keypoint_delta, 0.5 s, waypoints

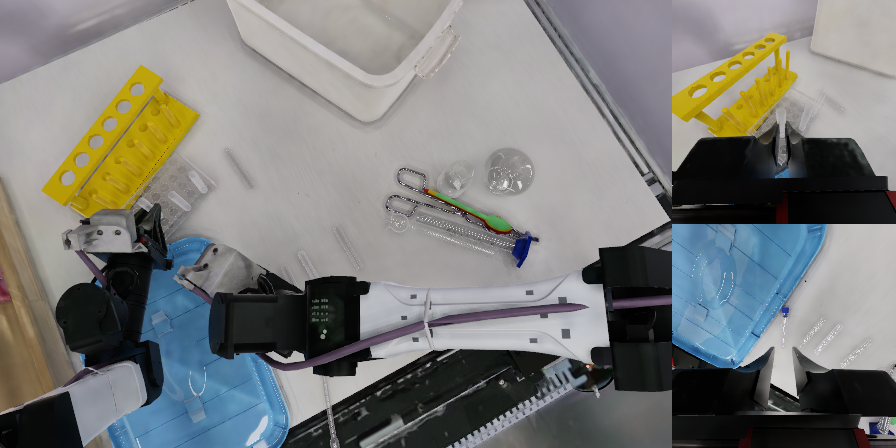R -77 686 15, -45 88 15, 47 9 88, 28. L -268 701 169, 2 16 99, 100 0 -2, 10. Camera 757, 1 98 21, 100 -1 0

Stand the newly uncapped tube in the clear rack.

R490521492497500517507495522 L500500500490500500510500500
